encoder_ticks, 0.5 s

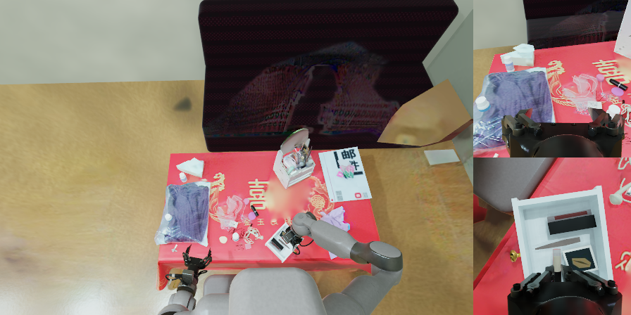R joints -14 42 -62 84 -23 -6 -53, 366 -239 29, -2 4 -100, 80 60 1, 11. L joints 113 -71 -27 -124 -12 14 -4, 306 212 199, 82 -12 -56, -16 -99 -2, 88. Camera 62 21 1518, 48 1 -88, -1 -100 -2
1892,2521,1340,3009,1791,1978,1442,11,3329,1242,1738,637,1914,2204,2002,88

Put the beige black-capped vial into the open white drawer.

1891,2523,1339,3006,1791,1979,1443,0,3329,1242,1738,637,1914,2204,2002,88
